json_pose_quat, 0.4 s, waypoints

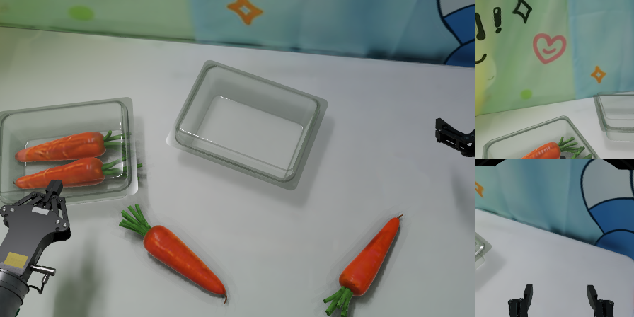R 465 -313 144, 77 24 -59, 27 -96 -4, 70. L 355 260 148, 94 -20 -29, -22 -97 -6, 0. Camera 107 10 836, 39 1 -92, 1 -100 0
{"right": {"position": [0.465, -0.313, 0.144], "rotation": [0.081, -0.885, -0.113, -0.444], "gripper": 0.070}, "left": {"position": [0.355, 0.260, 0.148], "rotation": [0.043, 0.795, -0.107, 0.596], "gripper": 0.000}}

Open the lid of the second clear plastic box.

{"left": {"position": [0.326, 0.264, 0.087], "rotation": [0.026, 0.807, -0.045, 0.588]}}
